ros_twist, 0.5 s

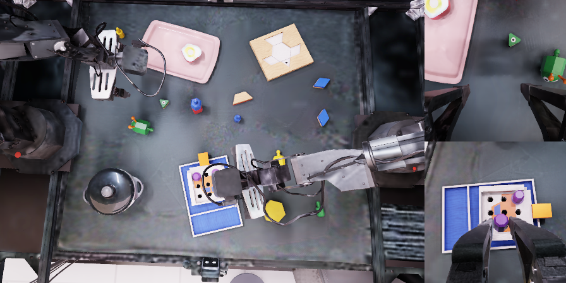R -114 -14 97, -17 66 -73, 98 21 -3, 16. L 143 228 90, 5 -25 -97, -100 3 -6, 69. Camera -104 4 708, 15 1 -99, 4 -100 0

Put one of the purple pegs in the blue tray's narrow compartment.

right_twist: {linear: {x: -0.069, y: -0.007, z: -0.025}, angular: {x: -0.70, y: -0.16, z: 0.04}}
right_gripper: {position: 0.001}
left_twist: {linear: {x: 0.000, y: 0.000, z: 0.000}, angular: {x: 0.00, y: 0.00, z: 0.00}}
left_gripper: {position: 0.069}
